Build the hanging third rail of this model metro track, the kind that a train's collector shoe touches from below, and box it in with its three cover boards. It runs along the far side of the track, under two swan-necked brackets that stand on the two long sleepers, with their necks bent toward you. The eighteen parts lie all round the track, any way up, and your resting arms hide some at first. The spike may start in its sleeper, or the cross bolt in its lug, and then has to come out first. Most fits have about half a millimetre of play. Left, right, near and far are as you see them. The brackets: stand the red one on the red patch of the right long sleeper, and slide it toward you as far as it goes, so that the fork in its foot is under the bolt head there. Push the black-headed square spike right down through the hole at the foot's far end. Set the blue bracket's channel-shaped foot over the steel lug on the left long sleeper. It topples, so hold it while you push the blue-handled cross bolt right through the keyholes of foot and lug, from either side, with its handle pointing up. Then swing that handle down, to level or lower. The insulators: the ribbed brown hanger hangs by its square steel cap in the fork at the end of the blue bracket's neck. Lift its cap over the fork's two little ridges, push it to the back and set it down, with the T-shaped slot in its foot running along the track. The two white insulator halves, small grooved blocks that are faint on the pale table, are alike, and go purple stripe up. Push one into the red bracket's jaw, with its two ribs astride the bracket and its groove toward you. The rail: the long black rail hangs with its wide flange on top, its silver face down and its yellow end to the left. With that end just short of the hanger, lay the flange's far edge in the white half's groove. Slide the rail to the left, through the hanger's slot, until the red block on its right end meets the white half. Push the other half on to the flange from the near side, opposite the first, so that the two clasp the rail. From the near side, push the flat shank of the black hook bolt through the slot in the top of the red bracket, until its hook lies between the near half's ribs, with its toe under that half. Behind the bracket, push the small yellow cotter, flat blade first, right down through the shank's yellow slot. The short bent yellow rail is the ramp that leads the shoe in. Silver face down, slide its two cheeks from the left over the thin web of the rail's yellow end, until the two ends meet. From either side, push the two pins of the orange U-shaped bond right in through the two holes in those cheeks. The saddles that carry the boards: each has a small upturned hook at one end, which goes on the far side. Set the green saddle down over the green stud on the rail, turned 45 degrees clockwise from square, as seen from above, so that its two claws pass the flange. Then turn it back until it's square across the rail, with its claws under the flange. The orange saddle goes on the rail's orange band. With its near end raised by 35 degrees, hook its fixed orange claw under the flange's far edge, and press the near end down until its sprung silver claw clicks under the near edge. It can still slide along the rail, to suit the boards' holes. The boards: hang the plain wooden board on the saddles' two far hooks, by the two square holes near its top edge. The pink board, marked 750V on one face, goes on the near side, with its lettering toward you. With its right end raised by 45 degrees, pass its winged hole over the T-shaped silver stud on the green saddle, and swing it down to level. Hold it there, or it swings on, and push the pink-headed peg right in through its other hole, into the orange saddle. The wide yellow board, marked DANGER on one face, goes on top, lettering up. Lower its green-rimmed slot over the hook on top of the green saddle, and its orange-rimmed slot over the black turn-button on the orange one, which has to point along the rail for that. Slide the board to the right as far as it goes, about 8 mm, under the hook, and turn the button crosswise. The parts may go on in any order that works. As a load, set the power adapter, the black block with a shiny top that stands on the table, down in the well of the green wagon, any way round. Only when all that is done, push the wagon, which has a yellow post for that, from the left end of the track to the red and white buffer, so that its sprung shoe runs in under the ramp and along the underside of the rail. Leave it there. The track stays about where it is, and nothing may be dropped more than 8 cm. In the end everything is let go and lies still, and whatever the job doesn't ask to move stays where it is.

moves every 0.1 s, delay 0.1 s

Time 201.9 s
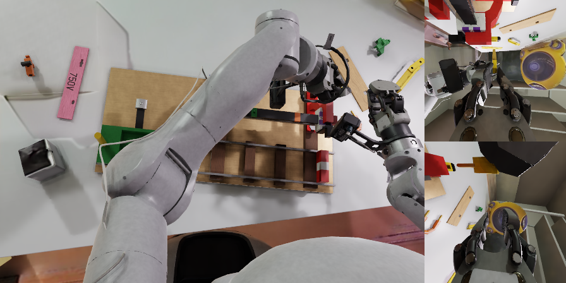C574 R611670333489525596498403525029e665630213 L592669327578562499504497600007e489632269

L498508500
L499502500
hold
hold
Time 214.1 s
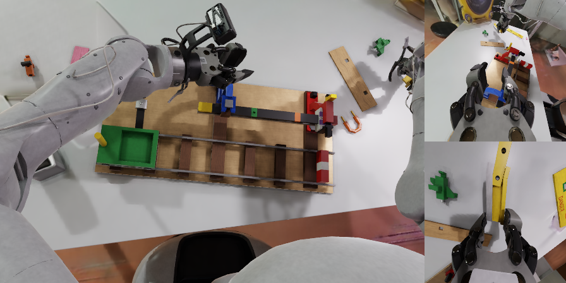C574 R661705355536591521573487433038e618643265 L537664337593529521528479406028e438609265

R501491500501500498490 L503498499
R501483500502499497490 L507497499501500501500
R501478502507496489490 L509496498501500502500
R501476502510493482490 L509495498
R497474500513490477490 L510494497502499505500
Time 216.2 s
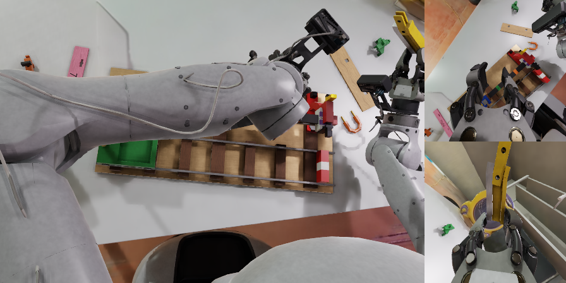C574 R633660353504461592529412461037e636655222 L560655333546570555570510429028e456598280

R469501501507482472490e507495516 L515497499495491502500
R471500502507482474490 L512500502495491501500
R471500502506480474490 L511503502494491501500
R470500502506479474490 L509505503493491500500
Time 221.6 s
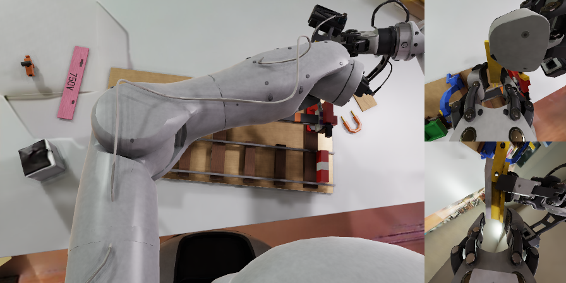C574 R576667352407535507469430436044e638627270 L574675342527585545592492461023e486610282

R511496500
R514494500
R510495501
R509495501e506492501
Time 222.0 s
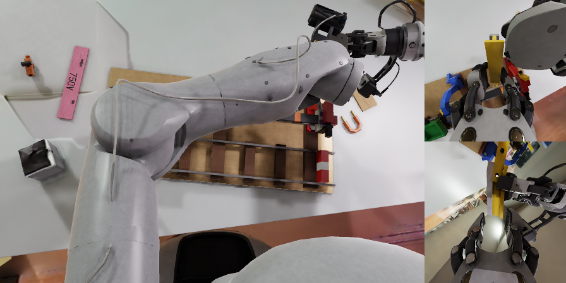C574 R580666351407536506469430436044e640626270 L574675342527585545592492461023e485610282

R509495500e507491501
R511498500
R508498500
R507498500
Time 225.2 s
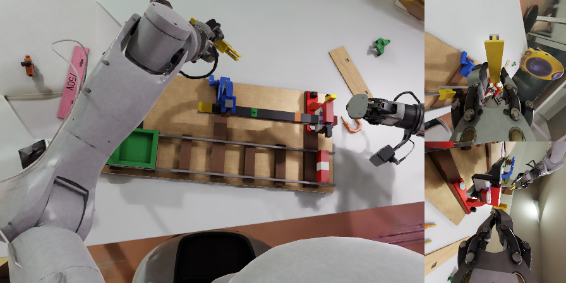C574 R600685321406525522474403499000e663627241 L521676355549574545543434561023e452632259

R501514486496501501500 L457512488477477507490
R500511490 L451515481474476512490e477447523
R499510492 L446518476470474515490e486447525
R498508494 L444520468469475519490e494454523
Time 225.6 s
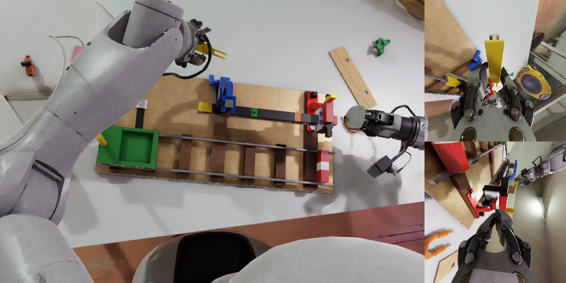C574 R600689317406525523476403505000e664627238 L511678352536586536527453584023e445621264

R497508495 L443521462468477521490e501461522
R497506497 L451521454473483520490e498470513
R498504498 L460521452479488517490e494478505
R499502498 L480520457489495510490
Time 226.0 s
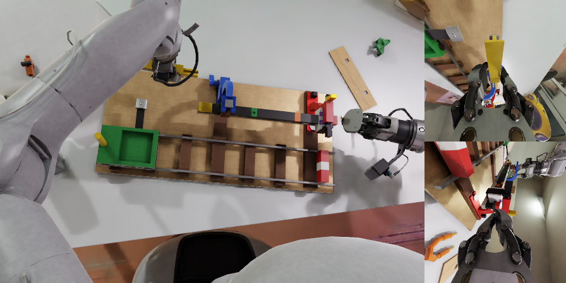C574 R600691316406525523476403505000e663628238 L495686338509599510511489599023e444610269

R499502498 L495520462495498505490
R499502498 L507517470497500502490
L512514477e499497500
L512509488e502493504
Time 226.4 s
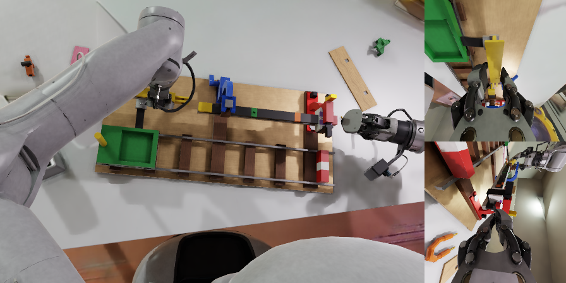C574 R600691315406525523476403505000e663628238 L494693324502600503507497600023e441608268

L508504495
L505502499
L502501498
L501501499
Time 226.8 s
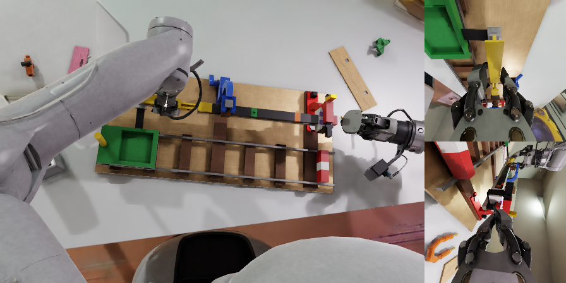C574 R599691315406525523476403505000e663628238 L496694323501600503508497600023e442607269

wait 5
R499500500
R497500500 L501499500
R496500500
R495500500
R495500501
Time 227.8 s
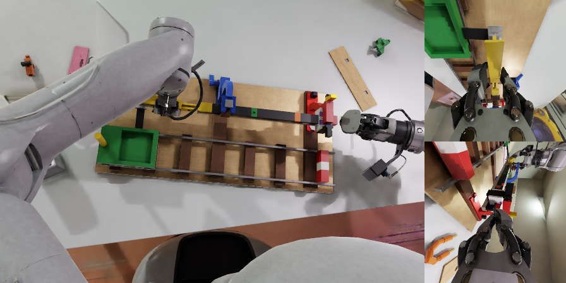C574 R599692315406525523475403505000e663628238 L497694323501600503508497600023e442607269

R494500500 Le500492503
R496499500 Le500492503
R497499500
hold
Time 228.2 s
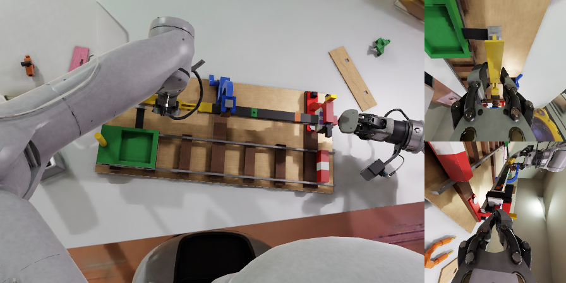C574 R597691315406525523475403505000e663628238 L497693323501600503508497600023e442606270

hold
hold
hold
hold
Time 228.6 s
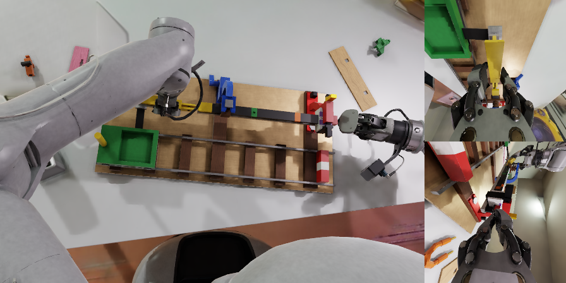C574 R597691315406525523475403505000e663628238 L496694323501600503508497600023e442606270

hold
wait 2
L502500500
R499500500 L503499500
L503499500
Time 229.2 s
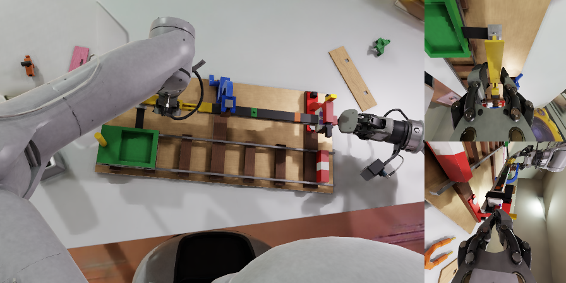C574 R597692315406525523476403505000e663628238 L497694323501600503508497600023e442605270

L502500500
L503500500
L503500499
L502500500e501494503
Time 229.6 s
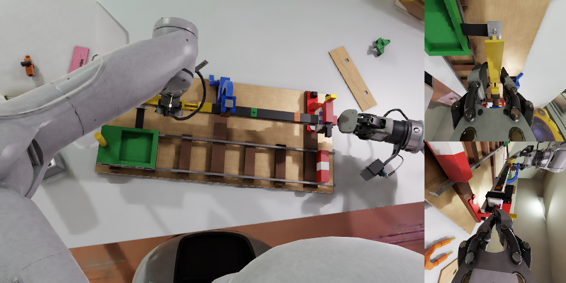C574 R597692315406525523475403505000e663628238 L498694323501600503508497600023e443605270

Le501494503
hold
hold
hold
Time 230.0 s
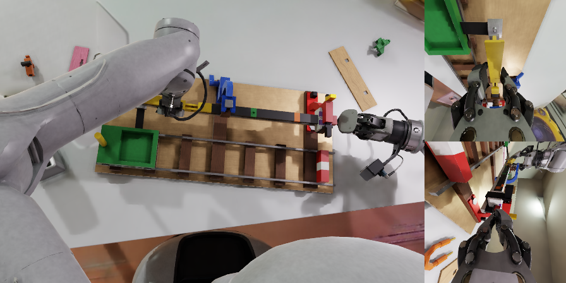C574 R597691315406525523476403505000e663628238 L499694322501600503508497600023e443604271

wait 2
L502500499
L503500499500499499490
L505500499
L506500499
L506500498
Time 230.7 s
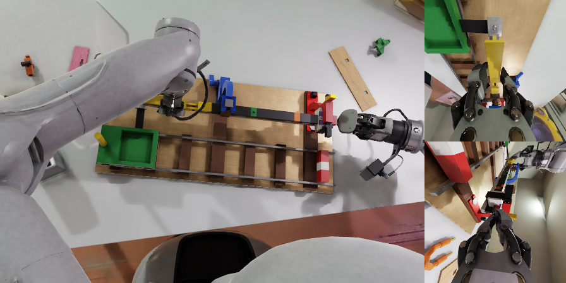C574 R597692315406525523476403505000e663628238 L500693322502600503507497600023e444604271

L505500499
L506500499
L506500499
L505500499e503495504
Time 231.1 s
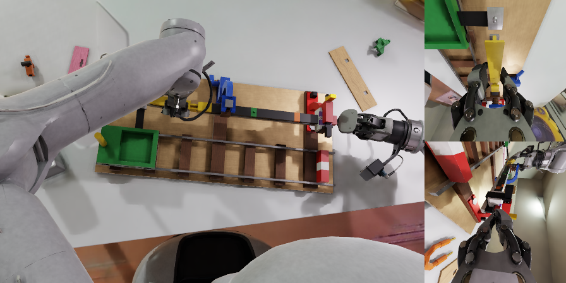C574 R597692315406525523476403505000e663628238 L502693322502600503507497600023e445604272

L505500499e503494504
L505500501
L505500500
L505500500
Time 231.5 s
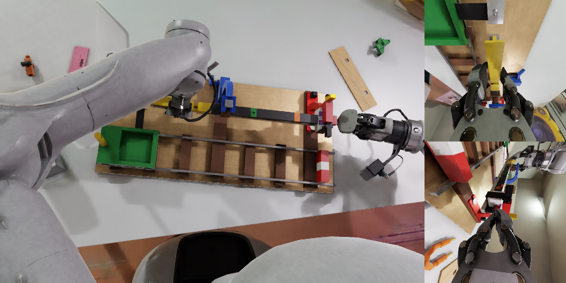C574 R597692315406525523476403505000e663628238 L504694322502600503507497600023e446603273

L505500500
L504500500
L503499500
hold
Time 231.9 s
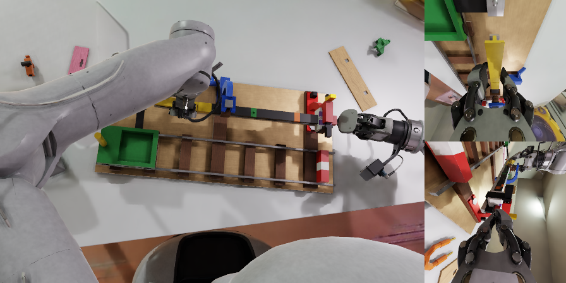C574 R597692315406525523476403505000e663628238 L506694322502600502507497600023e447603274

hold
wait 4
L499501500500500500516
L499501500500500500516
L500500499500500500512
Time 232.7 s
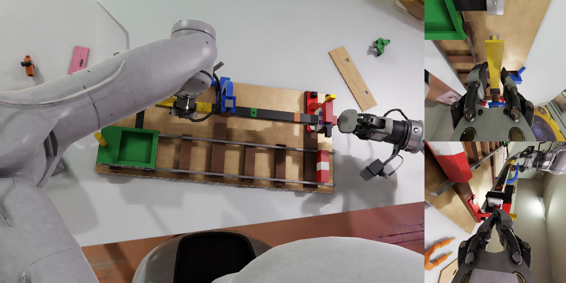C574 R597692315406525523476403505000e663628238 L506693322502600503507497600030e447603274

L500500499
hold
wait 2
R502499500 L499498500
R503498500 L499495500
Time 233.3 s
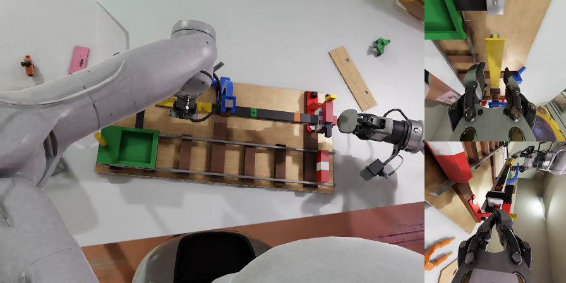C574 R597691315406525523476403505000e663628238 L506693322502600503507497600037e447603274

R507496500 L499488500
R509496500 L500485500
R507497501 L501489501
R506497501 L501491501
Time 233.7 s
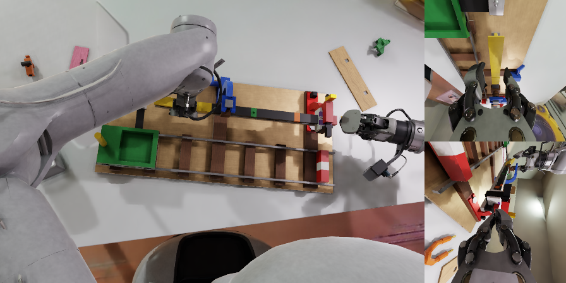C574 R598691315406525522476403505000e664627237 L506689322502600503507497600037e446601274

R506497501 L500490500
R506497501 L500490501
R505498501 L500492501
R505498501 L500493501
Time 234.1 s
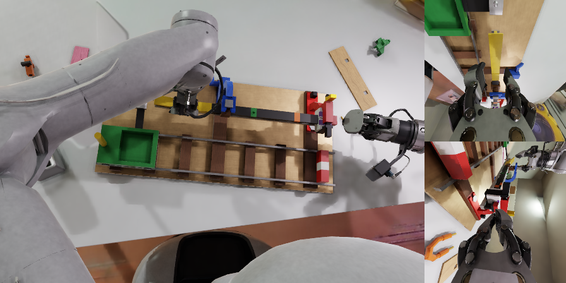C574 R600690315406525522476403505000e664627237 L506686321502600502507497600037e445599274

R505498501 L500492501e499490502
R506498501 L500492500e499489502
R505498501 L500495500
R503499501
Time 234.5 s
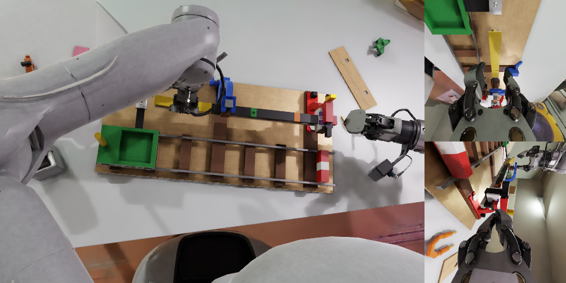C574 R601689315406525522476403505000e664627237 L506683322502600503507497600037e445597274

R502499501
R502499501
R502499501
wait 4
R508496500 L500492500501501500500
R515492499 L500484500502501499500
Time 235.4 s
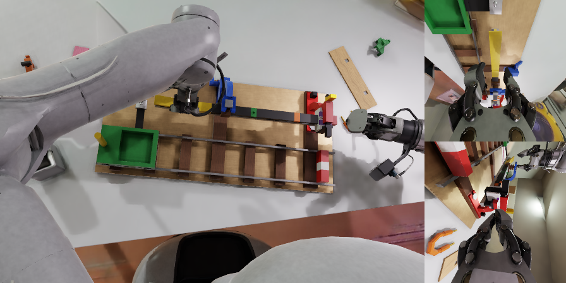C574 R602689315406525522476403505000e665626237 L506682321502600503507497600037e445596274

R517489505500503500500 L508480504504502496500
R515487509500505502500 L515479506507504493500
R507482522500509505514 L529485510510506489507
R501480532500513507505 L540491513512507487507
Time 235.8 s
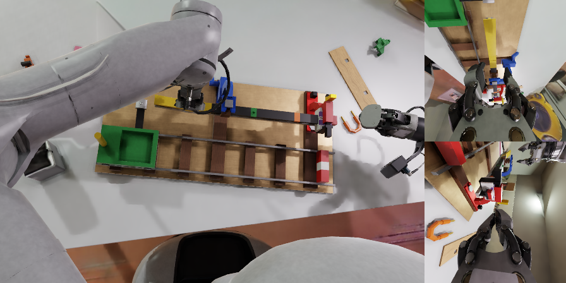C574 R608683318407522528479403507002e666624236 L511675323510599510511488599038e442595273

R499474543500518509500 L550496513513509485509
R498472549499520511500 L556498514515510483506
R502472550498521512506 L557499514515510483507
R504474550497522513507 L556500513514510483505
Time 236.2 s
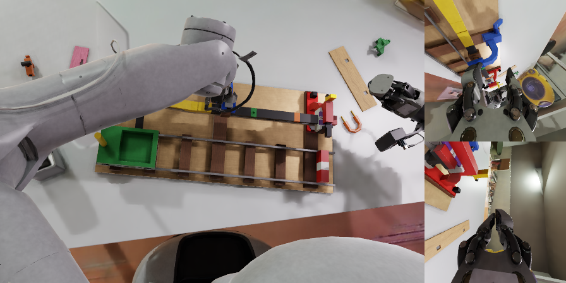C574 R610673337416511553495401511001e666624236 L531672330535589529518464591049e444599273

R509477548495523513507 L556500514514510483506
R512481546493524513505 L555500514515510484500
R516487543491524513500 L551501512513509485500
R518492540489524514500 L546503510511508487500
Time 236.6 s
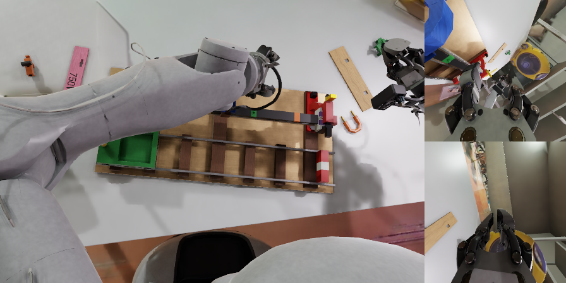C574 R618663361443503582522404518008e664627238 L557670337563566540518437576055e451608275

R520500534486525514500 L534503508507505492500
R519506529484524513500 L525503504502502497500
R516515519482522513506 L517501504
R514519513480522513506 L512501502
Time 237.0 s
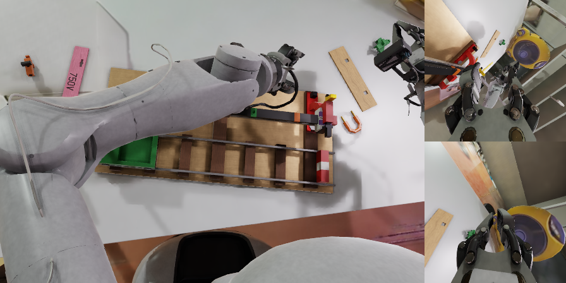C574 R628666373472514595545415526009e661630239 L568671340569559541516431571055e457611276

R509526503477520511506 L506501502
R504529495476518511500 L503501500
R498531484475516510500
R492531477474514509500
